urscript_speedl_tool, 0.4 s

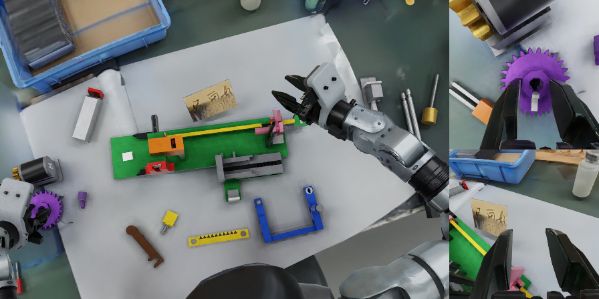R 105 696 235, -72 41 56, 66 15 73, 32. L -354 797 24, 10 91 41, 97 0 -25, 28. Camera 824, 0 98 18, 100 0 0

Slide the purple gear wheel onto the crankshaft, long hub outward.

speedl(in_tool([0.095, -0.064, -0.039, 0.21, 0.05, -0.37]), a=5) # right
rq_move(173) # right
speedl(in_tool([0.057, 0.033, -0.105, -0.12, 0.04, 0.02]), a=5) # left
rq_move(255) # left
